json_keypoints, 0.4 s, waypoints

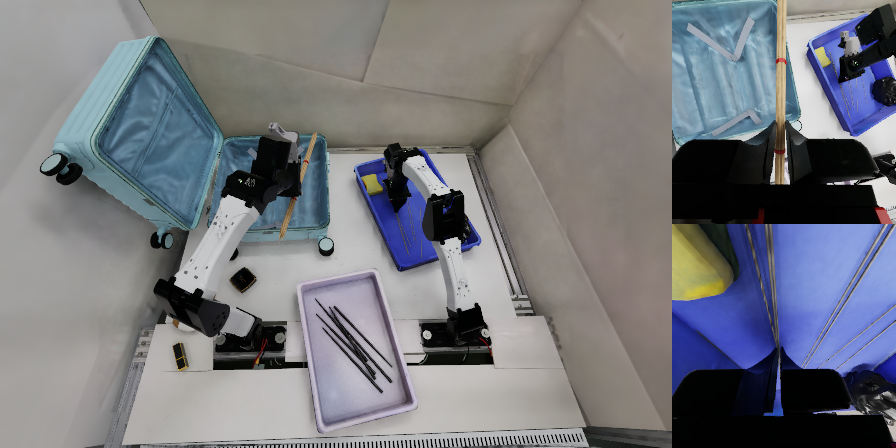R 460 -183 17, 5 -1 -100, 13 -99 1, 4. L 348 157 306, 74 -22 -63, -20 -97 10, 14. Camera -167 58 946, 52 -1 -86, -2 -100 0
{"right": {"points": [454.0, -182.1, 136.4, 458.7, -170.9, 16.5, 461.8, -194.7, 16.8]}, "left": {"points": [259.2, 183.3, 382.0, 344.8, 140.0, 307.8, 351.8, 173.6, 304.3]}}

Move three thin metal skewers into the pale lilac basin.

{"right": {"points": [443.1, -184.0, 173.6, 448.0, -173.6, 53.8, 450.7, -193.4, 53.8]}, "left": {"points": [258.9, 183.7, 381.3, 346.1, 147.8, 306.5, 350.1, 167.3, 304.5]}}
